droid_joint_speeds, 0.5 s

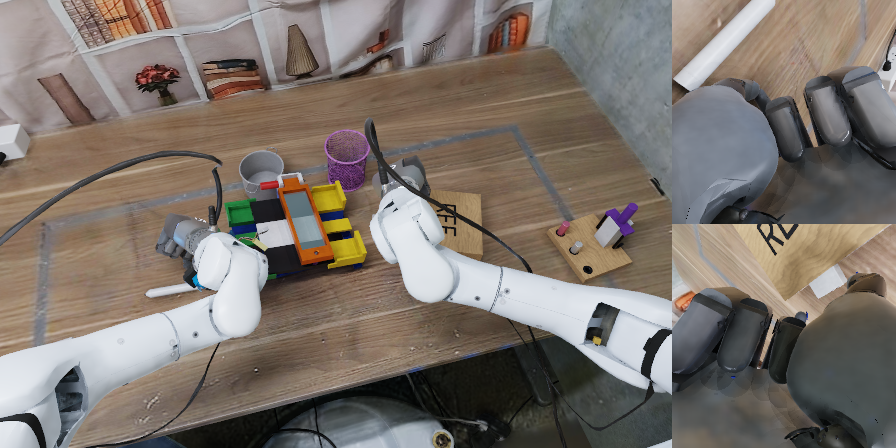R joints -27 -34 -59 -107 -95 -46 77, 561 -184 72, 0 -37 -93, -94 32 -13, 54, tips -40 -138 230, -35 -199 230, -10 -145 131, 11 -149 125, 27 -153 115. L joints -4 38 103 -95 64 61 -57, 590 225 15, 1 49 -87, 98 19 11, 0, tips -20 161 226, -23 166 227, -4 146 139, 19 148 135, 33 153 123. Camera 48 86 875, 53 -15 -83, -27 -96 0

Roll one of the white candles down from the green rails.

[-0.37, 0.37, 0.64, -0.09, -0.37, 0.62, 0.04, 0.40, 0.000, 0.000, 0.000, 0.000, 0.000, 0.000, 0.000, 0.000, 0.000, 0.000, 0.000, 0.000, 0.000, 0.000, 0.000, -0.10, 0.09, 0.02, -0.17, 0.05, -0.01, -0.12, 0.90, -0.006, -0.010, 0.007, -0.002, 0.008, 0.005, 0.000, 0.000, 0.000, 0.000, 0.000, 0.000, 0.000, 0.000, 0.000]
